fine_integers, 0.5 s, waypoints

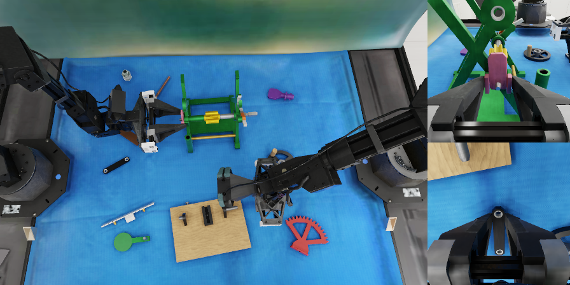R -74 -129 15, 1 0 -100, 100 -1 1, 13. L 121 76 90, 5 -100 1, -100 -5 0, 30. Camera -207 3 771, 36 -1 -93, -3 -100 0
-7427,-12875,1493,22248,22133,134,1344,12113,7605,8958,12380,-11792,12468,3049

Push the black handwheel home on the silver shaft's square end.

-7400,-12961,1397,22243,22107,111,3204,12113,7606,8961,12389,-11814,12458,2380
